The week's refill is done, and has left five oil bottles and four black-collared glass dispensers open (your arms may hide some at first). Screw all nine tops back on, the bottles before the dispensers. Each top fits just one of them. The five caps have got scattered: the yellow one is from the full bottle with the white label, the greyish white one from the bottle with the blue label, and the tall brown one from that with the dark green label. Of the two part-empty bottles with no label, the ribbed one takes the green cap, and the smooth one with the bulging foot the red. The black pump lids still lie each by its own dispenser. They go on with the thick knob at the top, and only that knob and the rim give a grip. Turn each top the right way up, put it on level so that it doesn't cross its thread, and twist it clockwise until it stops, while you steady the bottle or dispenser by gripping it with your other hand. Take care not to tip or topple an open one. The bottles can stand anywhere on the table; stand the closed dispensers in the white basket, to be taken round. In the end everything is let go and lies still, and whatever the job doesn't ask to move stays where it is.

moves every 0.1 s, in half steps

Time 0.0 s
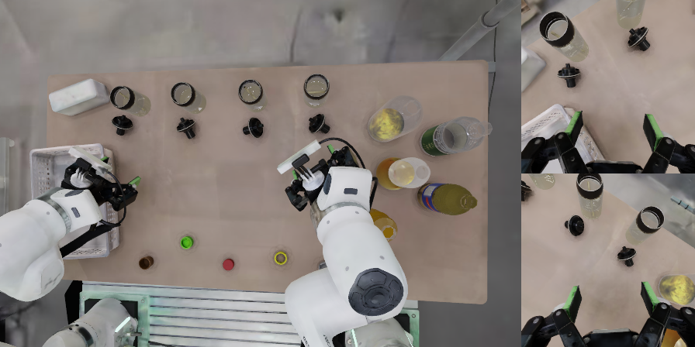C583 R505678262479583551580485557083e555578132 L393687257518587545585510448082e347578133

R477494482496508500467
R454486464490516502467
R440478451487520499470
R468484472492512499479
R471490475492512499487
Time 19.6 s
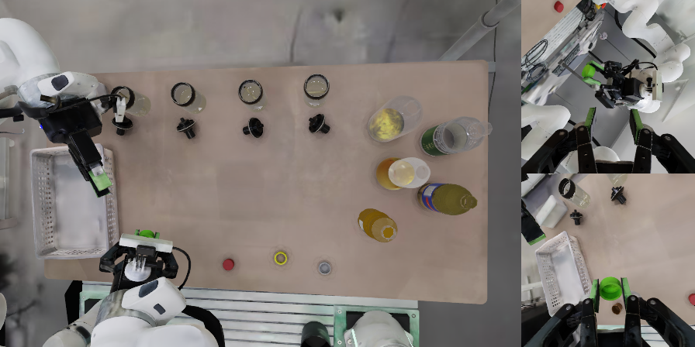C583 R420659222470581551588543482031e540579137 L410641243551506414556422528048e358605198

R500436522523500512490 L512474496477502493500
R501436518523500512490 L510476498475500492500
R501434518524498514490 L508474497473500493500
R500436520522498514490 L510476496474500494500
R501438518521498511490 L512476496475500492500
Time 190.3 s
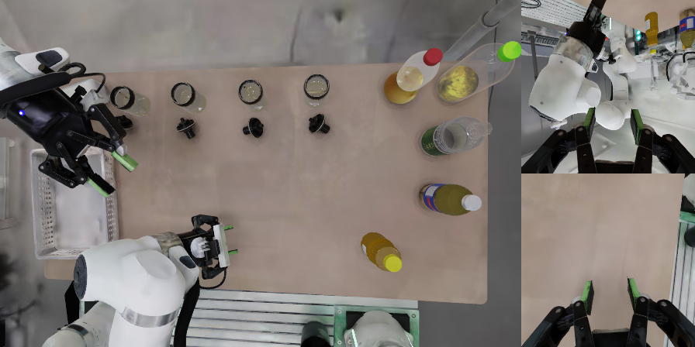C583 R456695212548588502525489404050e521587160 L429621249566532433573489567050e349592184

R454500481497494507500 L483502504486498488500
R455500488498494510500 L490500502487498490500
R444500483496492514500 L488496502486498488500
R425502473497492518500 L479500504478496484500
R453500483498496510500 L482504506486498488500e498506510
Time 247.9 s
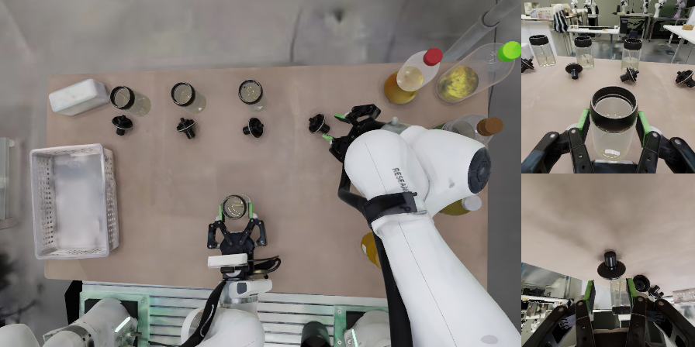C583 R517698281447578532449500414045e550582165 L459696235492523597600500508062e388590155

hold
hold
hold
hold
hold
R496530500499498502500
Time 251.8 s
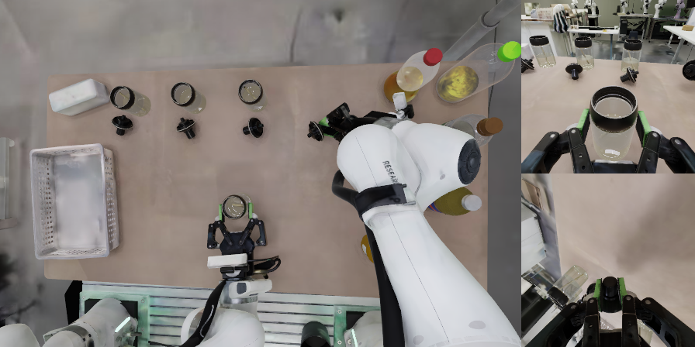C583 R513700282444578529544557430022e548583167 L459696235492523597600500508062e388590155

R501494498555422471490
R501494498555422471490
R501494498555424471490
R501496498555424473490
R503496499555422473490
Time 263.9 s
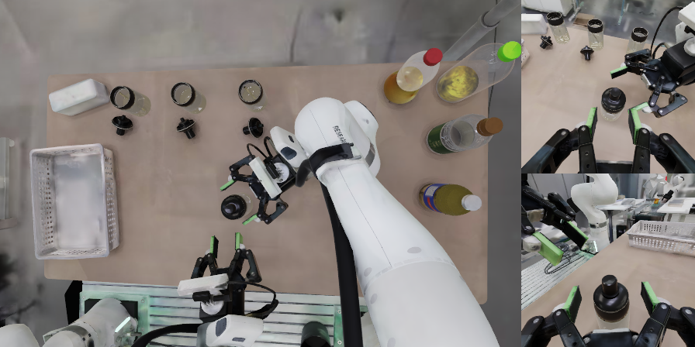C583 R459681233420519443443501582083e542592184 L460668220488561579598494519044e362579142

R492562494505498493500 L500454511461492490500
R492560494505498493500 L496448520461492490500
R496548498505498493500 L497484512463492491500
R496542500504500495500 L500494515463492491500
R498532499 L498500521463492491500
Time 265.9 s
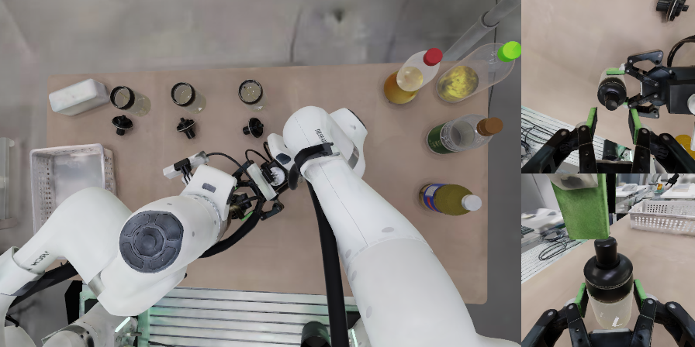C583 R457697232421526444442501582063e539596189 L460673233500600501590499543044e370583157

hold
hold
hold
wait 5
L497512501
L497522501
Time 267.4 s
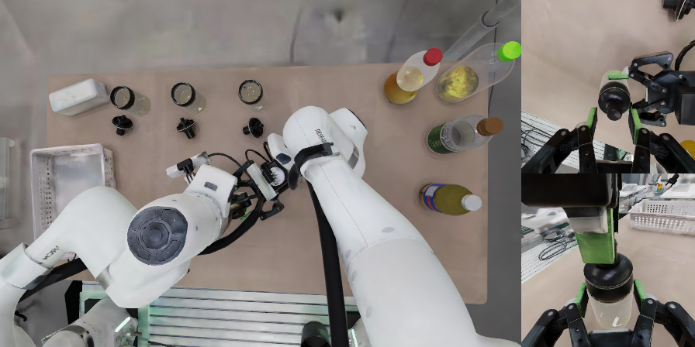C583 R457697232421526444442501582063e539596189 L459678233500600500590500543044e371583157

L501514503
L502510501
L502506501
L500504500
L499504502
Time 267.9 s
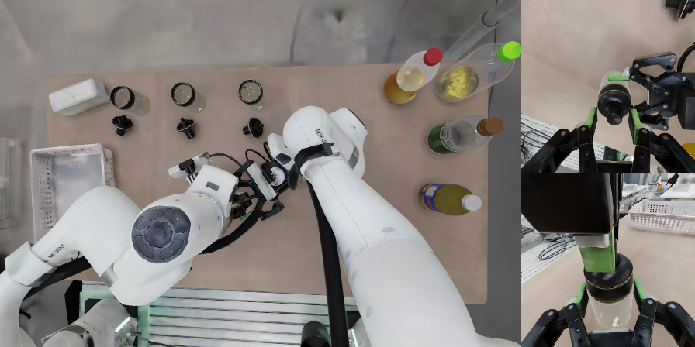C583 R457697232421526444442501582063e539596189 L459681233500600500591500543044e371583158

L501502503500500500460
L501500503500500500460
L502500501500500500460
L502500501500500500467
L502500501500500500476
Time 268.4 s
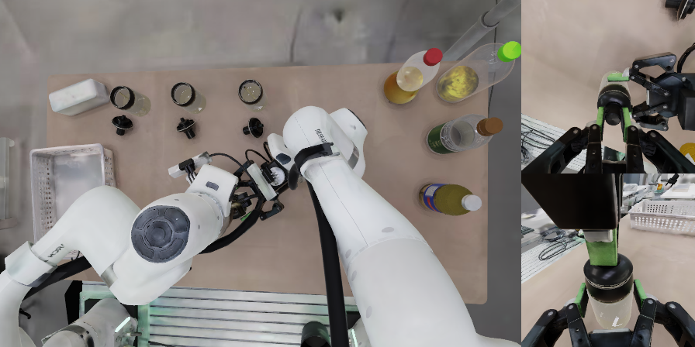C583 R457697232421526444442501582063e539596189 L459681233500600500590500543022e371583158

L502502501500500500478
L500502500500500500478
L500500500500500500478
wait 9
L500504500
L500504500
L500504500
L500504500
L500504500
L500504500
L500504500
L500504500
L500526500500520500490
L500530500500540500490
L500528500500556500490
L500522500500566500490
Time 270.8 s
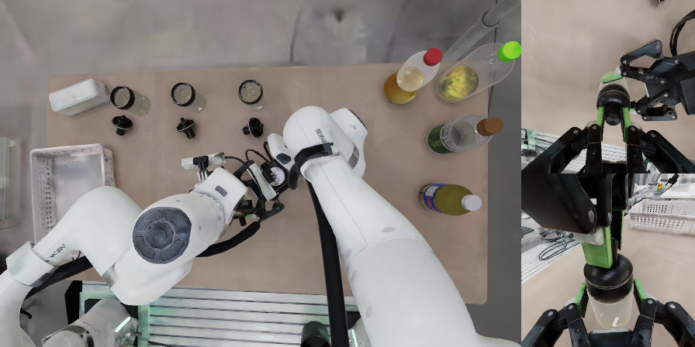C583 R457697232421526444442501582063e539596189 L459681234500600501599500511022e371583158

L498516499499578502490
L498512499497586501490
L498510499497588501490
L498508499497586501490
L496508498498588499490
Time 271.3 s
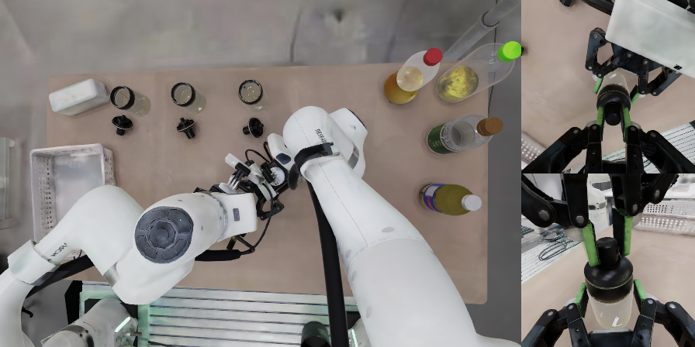C583 R457697232421526444442501582063e539596189 L460681234500600500577500436022e372584158

L496508498500588500490
L498510499500588500490
L498508499500588500490
L497508501498586499490
L497510501498586499490
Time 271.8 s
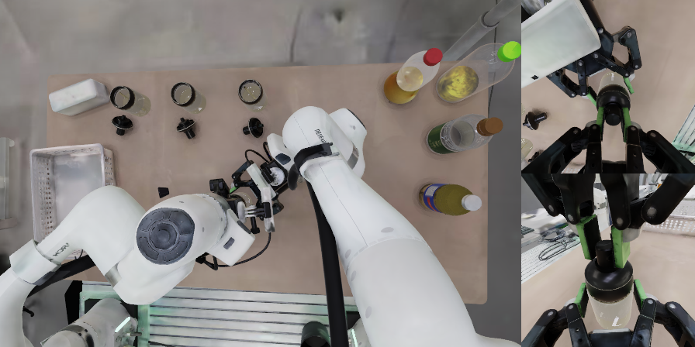C583 R457697232421526444442501582063e539596189 L460682233500600500513500401022e371584158

L497512501500588500490
L496510500500588500490
L496508500500588500490
L496510500498588499490
L496514500500588500490
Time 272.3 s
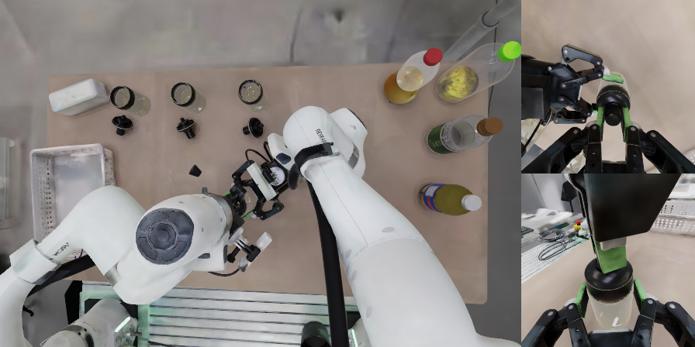C583 R457697232421526444442501582063e539596189 L460682233500600500430500429022e371584159

L496514500500586500490
L496512500500588500490
L496508500499588502490
L496510500499588502490
L500500500500500500490
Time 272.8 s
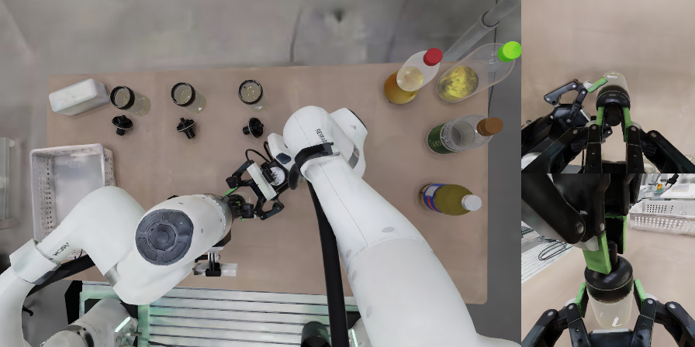C583 R457697232421526444442501582063e539596189 L460682233500600500400500492023e371583159

L500500500500500500490
L500500500502516501490
L499498502500510500490
hold
hold
hold
hold
L499502502
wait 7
L499528502
L500530500
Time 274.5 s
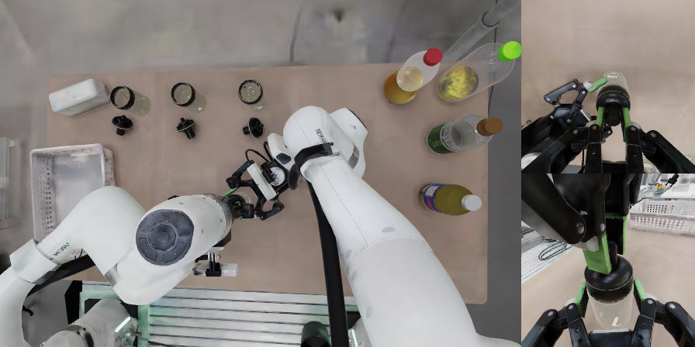C583 R457697232421526444442501582063e539596189 L460682233500600500400500495022e371583159

L500526500500512500490
L498520499500524500490
L500500500500500500490
L500500500500500500490
L501498498
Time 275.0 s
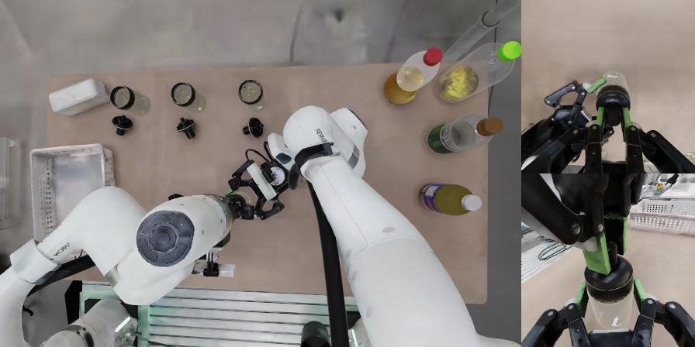C583 R457697232421526444442501582063e539596189 L460682233500600501400500500022e371583159

hold
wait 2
L500494500
L500490500
L500490500
L502492501
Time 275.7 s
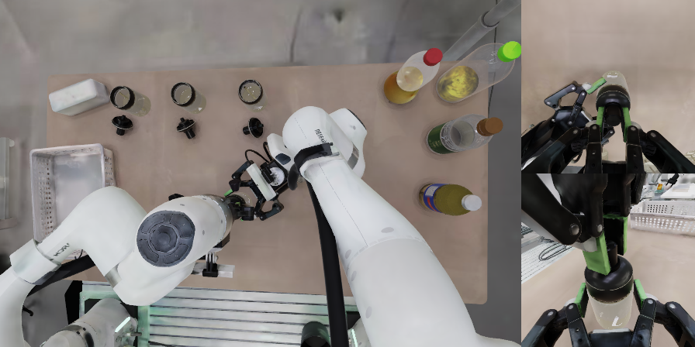C583 R457697232421526444442501582063e539596189 L460682233499600500400499501022e371583159

L502492501
L502492501
L502492501
L502492501
L502494501
R500504500 L502496501
R500506500
R500506500
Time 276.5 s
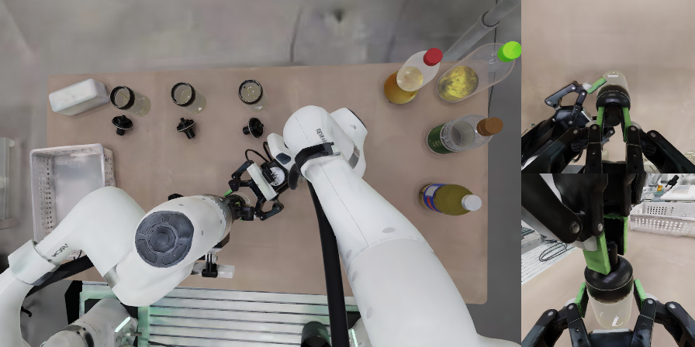C583 R457697232421525444442501581063e539596189 L460681233499600501400499501022e370583159

R500506500501500498520
R500506500501500498520
R500506500501500498520
R500504504503500499514 L496504494
R502498505500500500506 L496510494
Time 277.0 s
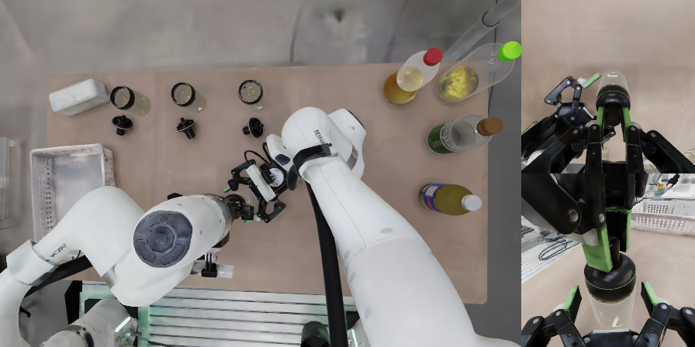C583 R457698232422526444442501581083e539596189 L460681233500600501400500501022e370583159

R503500503 L499504497
hold
hold
hold
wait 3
R520496515
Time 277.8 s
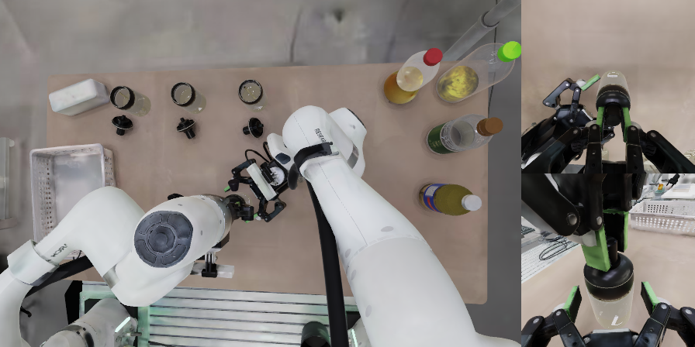C583 R458697232422526443442501581083e539596189 L460681233500600501400500501022e370583158

R540492528
R550488536 L493470501500492500490
R542490530 L484442502500486500490
R526496520 L478430502500486500490
R513498510 L466448503497476501490
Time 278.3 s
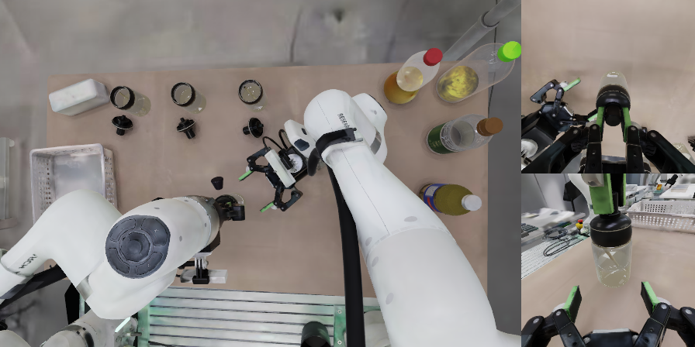C583 R467696239422526443442501581083e542597191 L458671233500600501400500494022e367582156

R506498502 L460470507497466501490
L451468508499462502490
L450462505500462500490
L447462502498464499490
L445468507498464499490
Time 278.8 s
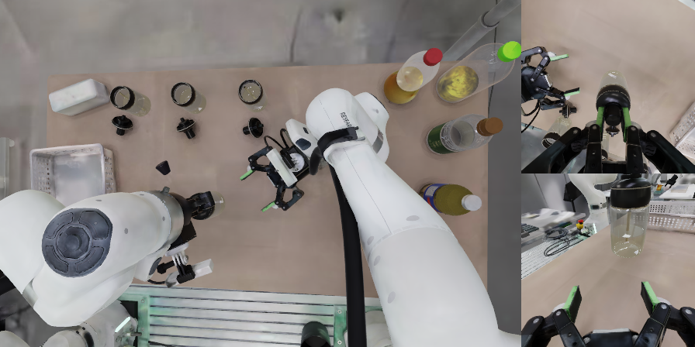C583 R468695239422526443442501581083e542598191 L445662235500600500409500458022e360579150

L438472509500464500490
L434474507499466502490
L448482504499478502490
L449490507500484500490
L442496508500482500490
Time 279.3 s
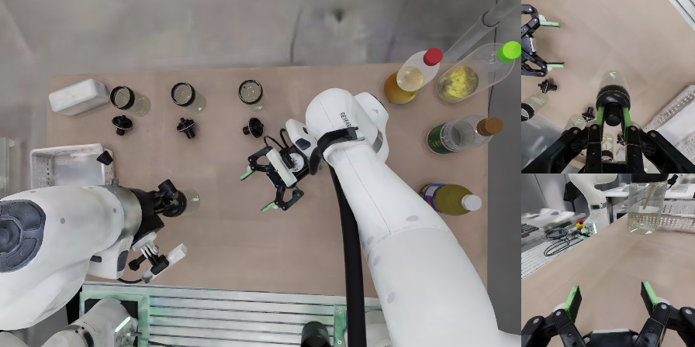C583 R467695239422526443442501581083e542598191 L431657237500600499422500438022e354578145

L424494512500480500490
L451494508500488500490
L457498504500492500490
L446502506499490502490
L419500512499486502490
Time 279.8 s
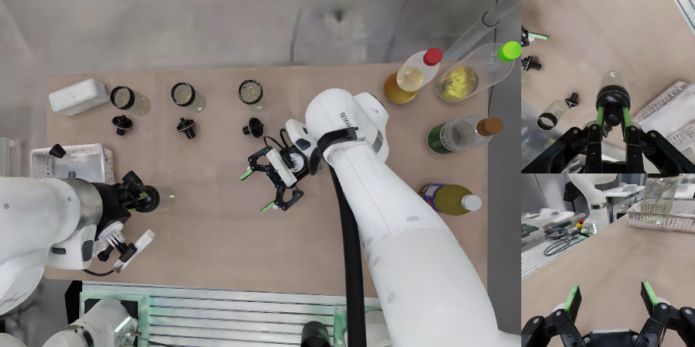C583 R467695239422526443442501581083e542597191 L415656240501600499430500428022e349578140

L448498506502492501490
L456500506502492501490
L447502508502488501490
L421500513499486502490
L448498506500494500490
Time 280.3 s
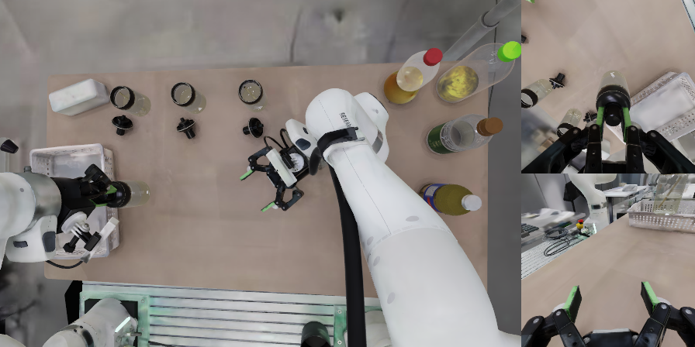C583 R467695239422526443442501581083e542597191 L400656241501600500438500422022e344578135

L456500506499494502490
L444500509499488502490
L421500513500486500490
L448498506502492501490e497502481
L455500503502492501490e502500484
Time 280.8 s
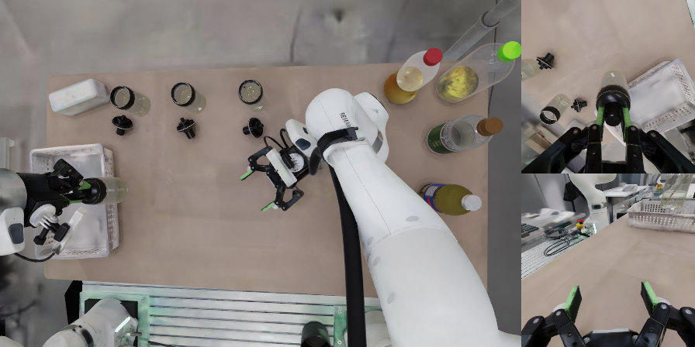C583 R467695239422526443442501581083e542597191 L387656243501600500445500417022e341578132

L446500510501490503490
L423500513500486500490
L449498507500492500490
L455500503499494502490
L445500507499490502490
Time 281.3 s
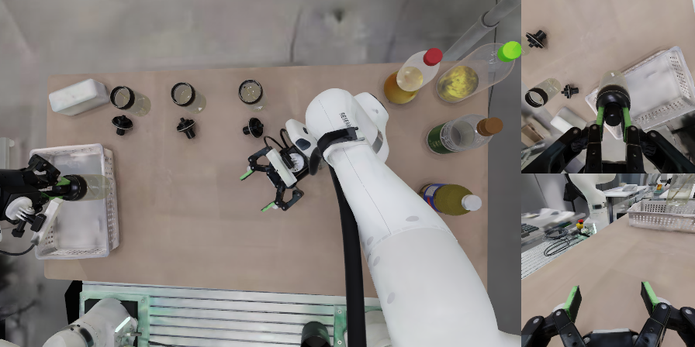C583 R467695239422526443442501581083e542597191 L373656245501600500453500412022e341578130

L419498512499486502490
L448498506500492500490
L455498505500492500490
L445500507499488502490
L422500511499486502490
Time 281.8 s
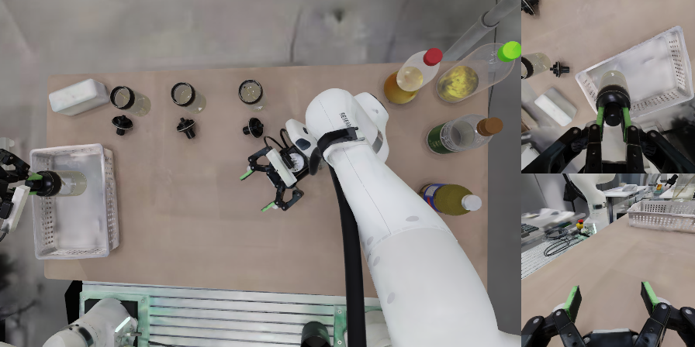C583 R467695239422526443442501581083e542597191 L357656247501600500463500407022e340578129

L451498508499494502490
L458504508500494500490
L444510509499488502490
L421516513499486502490
L449538509501492503490
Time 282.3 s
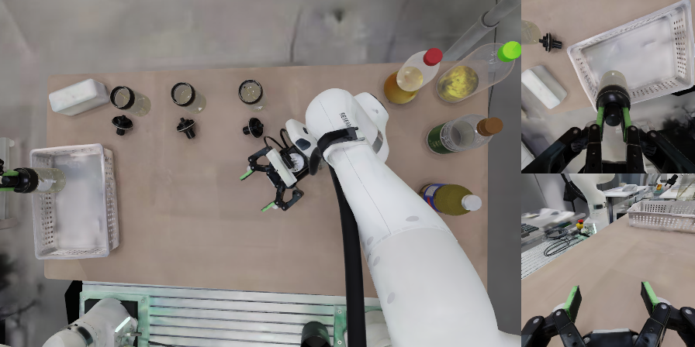C583 R467695239422526443442501581083e542597191 L343659249501600499472500404022e339578129

L478556506
L490562504
L490532504
L492518503
L497522501
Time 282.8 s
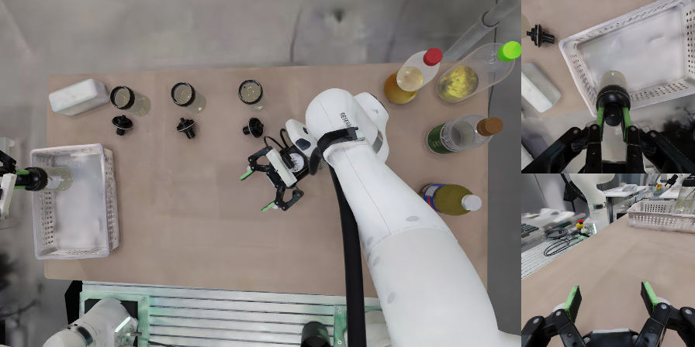C583 R467695239422526443442501581083e542597191 L341669250500600500472500404022e339578131

L497532501
L496526505
L497516503
L497514503
L497516503
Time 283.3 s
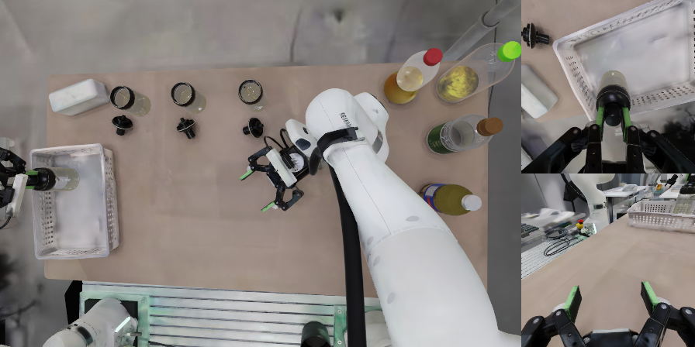C583 R467695239422526443442501581083e542597191 L341675250500600500472500404022e340578133

L497516503
L497514503
L496510500
L495504502
L497500503
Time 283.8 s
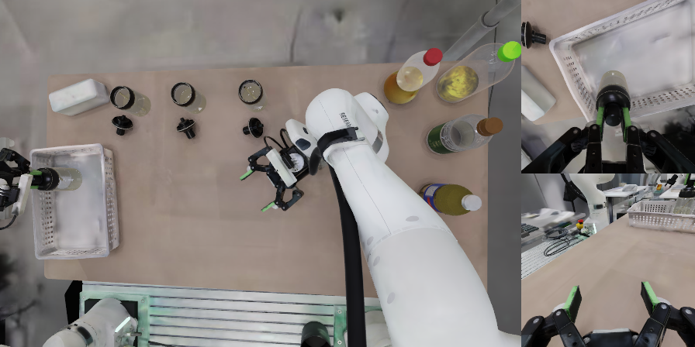C583 R467695239422526443442501581083e542597191 L341677250500600500472500404022e340578134

L497498503
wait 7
L500506500
L500512500
L500512500
L502512501
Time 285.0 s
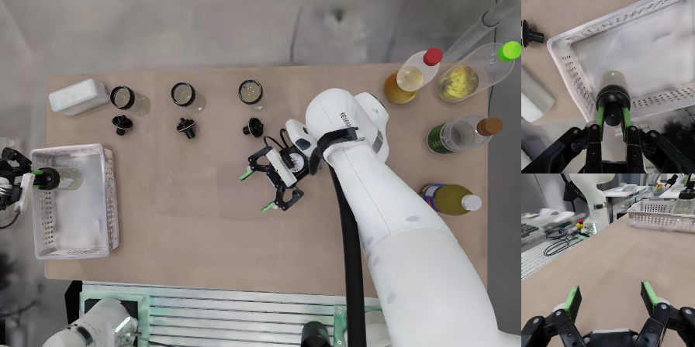C583 R467695239422526443442501581083e542597191 L340679250500600500472499404022e340578135

L500514500
L500512500
L499512502
L501512503
L502512501
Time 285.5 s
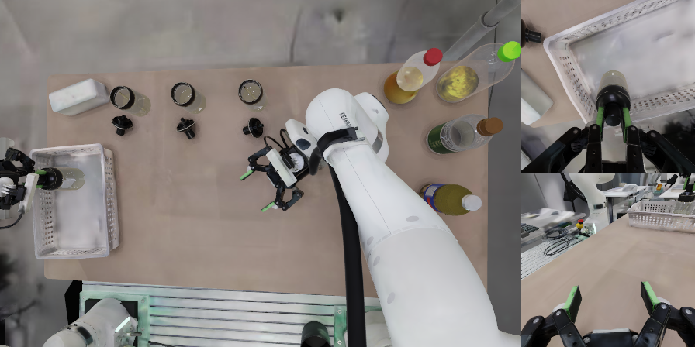C583 R467695239422526443442501581083e542597191 L340681250500600500472499404022e340578135

L502514501
L501516498
L501516498
L500500500
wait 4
R510470524502516501500
R518438546502530501500
R529418555500538500500
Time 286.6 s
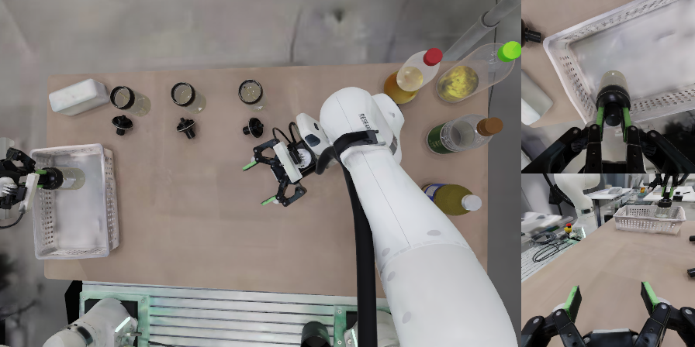C583 R470687246414526455454500589083e545593186 L340682250500600500472500404022e340578136

R525426549498534499500
R519452553500534500500
R520458556500534500500
R524470558499536502500
R523478559499536502500
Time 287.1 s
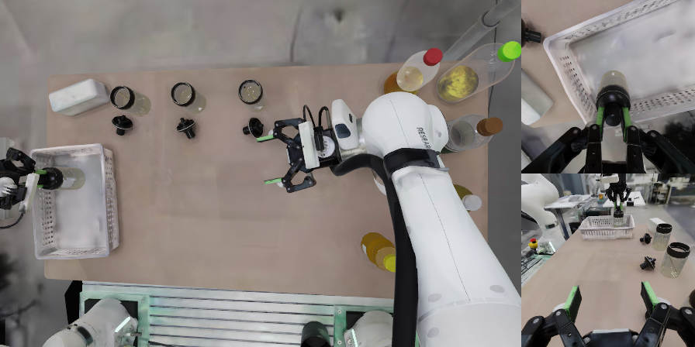C583 R476675261405526485484500599083e549586175 L340682250500600500472500404022e340578135

R523500564500536500500
R522510568500534500500
R521524565500532500500
R518534562499528502500
R513532547500522500500
